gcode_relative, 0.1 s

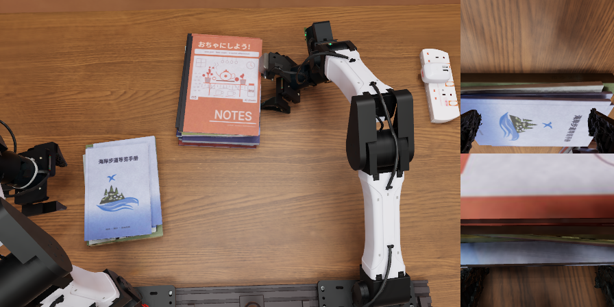R 501 -64 14, 6 77 -64, 100 -8 0, 89. L 241 386 101, 2 -24 -97, 99 10 0, 89. Camera 32 35 897, 32 -1 -95, -3 -100 0

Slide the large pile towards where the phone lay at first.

T1 G91 G1 X1.3 Y1.1 Z-0.8 A-0.3 B-0.1 C0.5 S89.6
T2 G91 G1 X0.0 Y0.0 Z0.0 A0.0 B0.0 C0.0 S89.6
